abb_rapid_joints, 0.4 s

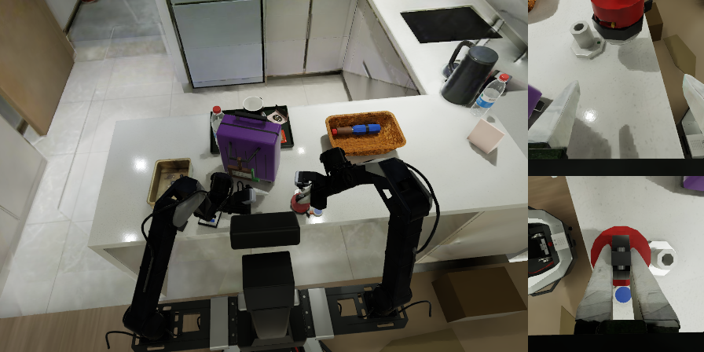R joints 17 111 -57 10 27 -56, 335 -144 118, 21 56 -80, 97 -24 9, 14. L joints -31 137 -57 -41 -51 44, 337 -16 77, 0 -92 -39, -99 5 -13, 94. Camera -155 9 1018, 55 -3 -83, -9 -100 -2
T_ROB_R: MoveAbsJ [16.6,111.2,-57.3,9.9,27.0,-56.1], vmax, fine, tool0;
T_ROB_R: g_MoveTo 13.5;
T_ROB_L: MoveAbsJ [-30.6,137.1,-57.1,-40.5,-51.5,44.2], vmax, fine, tool0;
T_ROB_L: g_MoveTo 94.4;

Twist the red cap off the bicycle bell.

T_ROB_R: MoveAbsJ [23.7,116.1,-55.9,-1.2,31.5,-56.3], vmax, fine, tool0;
T_ROB_R: g_MoveTo 0.0;
T_ROB_L: MoveAbsJ [-29.9,138.4,-59.5,-38.6,-53.6,46.2], vmax, fine, tool0;
T_ROB_L: g_MoveTo 95.0;
